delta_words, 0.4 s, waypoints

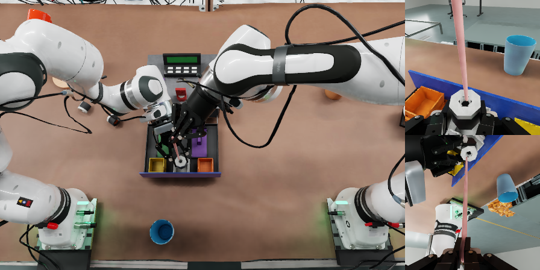R -87 709 260, -59 64 -49, 64 -1 -77, 7. L -88 939 253, 31 48 -82, -94 1 -35, 40. Camera 1033, -1 93 36, 100 1 0

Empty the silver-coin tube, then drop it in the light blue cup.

R left 1 up 3 near 1 tipaway 0 close 7 L left 3 up 1 tipaway 0 close 39
